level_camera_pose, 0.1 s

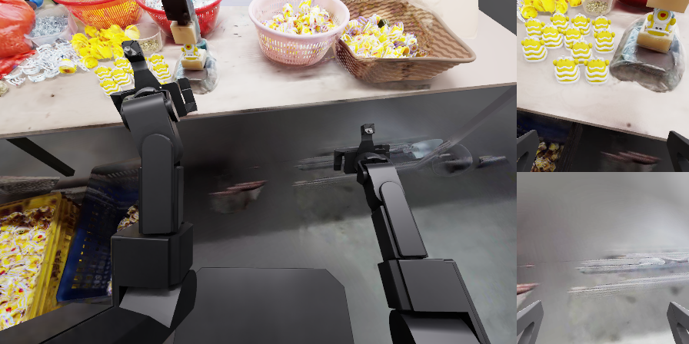R 300 525 382, 9 56 83, 99 -16 0, 99. L -222 327 386, -31 49 82, 94 0 35, 99. Base. Camera 442, 1 86 50, 100 -1 0
R575631345509556583599484500099 L444582346469549582594500535099 B500500500

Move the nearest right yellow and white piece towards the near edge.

B508502497
